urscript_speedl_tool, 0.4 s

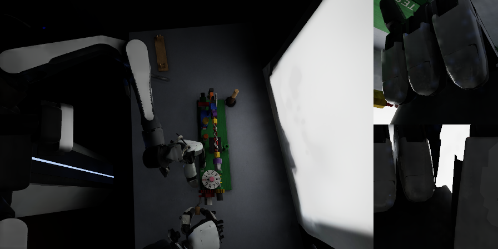R 37 780 -63, -2 52 86, -100 -1 -2, 15, tips 34 92 68, 35 50 73, 22 72 5, 35 72 -11, 51 70 -24. L 39 813 60, 71 31 -63, 35 62 70, 85, tips 29 -128 75, 34 -16 79, 19 -71 12, 34 -70 -2, 41 -78 -26. Camera 866, 0 96 29, 100 0 0

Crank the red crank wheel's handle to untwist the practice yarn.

speedl(in_tool([-0.021, -0.005, -0.010, 0.00, 0.00, 0.00]), a=5) # right
rq_move(255) # right
set_thumb([0.000, 0.000, 0.000]) # right
set_index([0.000, 0.000, 0.000]) # right
set_middle([0.000, 0.000, 0.000]) # right
set_ring([0.000, 0.000, 0.000]) # right
set_little([0.000, 0.000, 0.000]) # right
speedl(in_tool([0.001, 0.000, -0.001, 0.00, 0.00, 0.00]), a=5) # left
rq_move(11) # left
set_thumb([0.000, 0.000, 0.000]) # left
set_index([0.000, 0.000, 0.000]) # left
set_middle([0.000, 0.000, 0.000]) # left
set_ring([0.000, 0.000, 0.000]) # left
set_little([0.000, 0.000, 0.000]) # left
